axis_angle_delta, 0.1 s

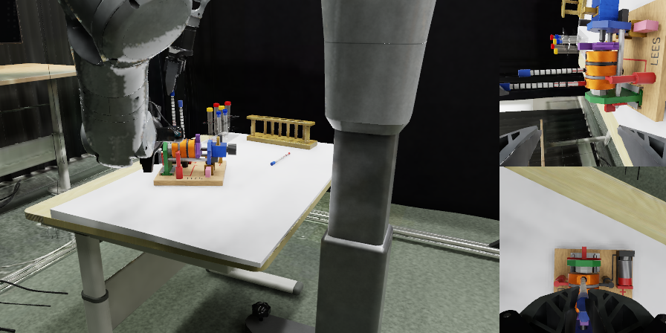R 482 -126 233, 22 11 -97, 42 -91 0, 10. L 433 7 153, 39 -88 -26, -12 23 -97, 59. Camera -139 736 389, 41 -85 -32, -90 -43 0

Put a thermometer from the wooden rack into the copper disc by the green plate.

right position: 0.0 -0.1 -0.5; rotation: 0.25 0.12 -0.96 0.1; gripper: 0.3
left position: 0.0 0.0 0.0; gripper: 6.0
